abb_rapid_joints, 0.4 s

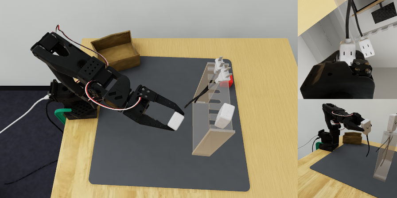R joints 35 -48 61 -5 67, 208 -140 187, 81 -57 -15, 57 70 42, 27. Camera 151 -293 578, 3 45 -89, 100 -7 0
MoveAbsJ [35.2,-47.8,61.5,-5.1,67.4], vmax, fine, tool0;
g_MoveTo 26.8;

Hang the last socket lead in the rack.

MoveAbsJ [24.0,-36.3,49.7,-13.8,90.8], vmax, fine, tool0;
g_MoveTo 0.0;
